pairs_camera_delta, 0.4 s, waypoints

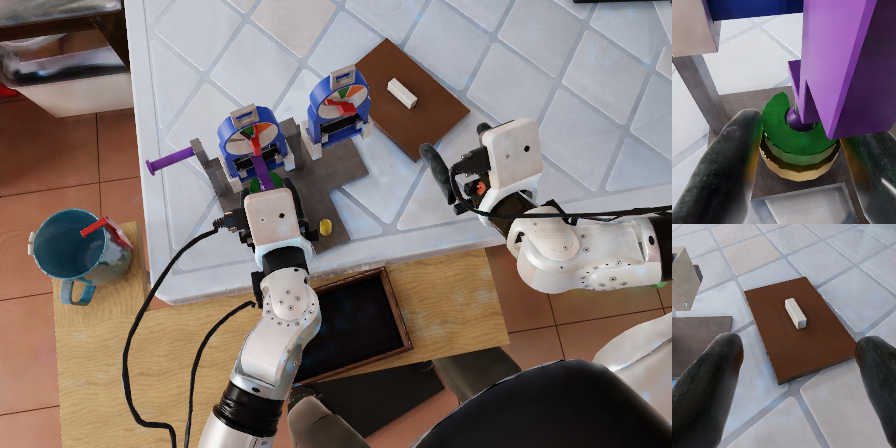R 135 -90 587, -36 -72 59, 92 -36 11, 59. L -85 -43 642, -21 -80 57, 98 -21 7, 41. Camera 680, 0 -25 -97

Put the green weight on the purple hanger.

R: position x=+0 y=+0 z=+0 rotation rx=+0.1 ry=+0.1 rz=+0.0 grip=+1 | L: position x=-2 y=+0 z=+0 rotation rx=-0.3 ry=+0.3 rz=-0.1 grip=+14
